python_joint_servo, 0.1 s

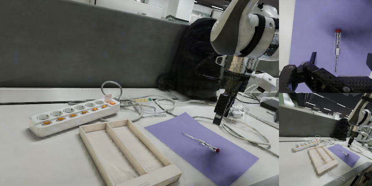R joints -6 13 -17 -145 9 157 -58, 416 -198 115, 0 -2 -100, -42 91 -1, 88. Camera 70 338 371, 80 -48 -35, -45 -88 18
arm.servo_j([-0.109, 0.227, -0.299, -2.528, 0.165, 2.748, -1.006])
arm.gripper.move(0.088)

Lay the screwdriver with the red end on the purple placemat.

arm.servo_j([-0.109, 0.223, -0.300, -2.528, 0.163, 2.745, -1.005])
